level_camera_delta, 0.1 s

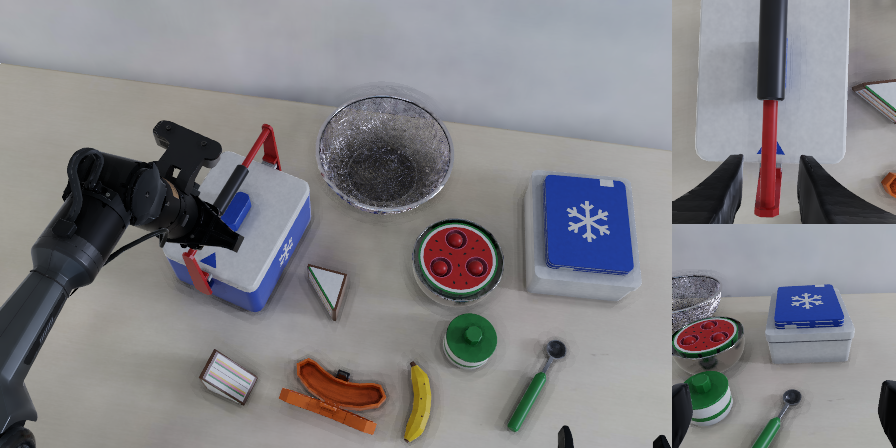R 305 769 128, 7 25 96, 100 5 -8, 100. L -173 743 385, 14 94 31, 90 0 -43, 30. Camera 963, 0 89 46, 100 0 0

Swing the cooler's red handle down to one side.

L503520509500500500499
